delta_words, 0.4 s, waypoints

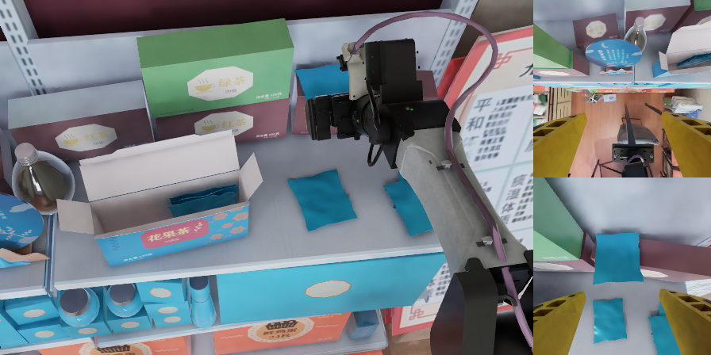R 156 704 538, -15 74 66, 98 0 22, 94. L -335 589 217, -7 89 46, 99 0 16, 94. Camera 856, 3 86 51, 100 -4 0

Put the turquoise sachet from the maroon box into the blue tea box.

R left 10 up 1 away 26 tipaway 3
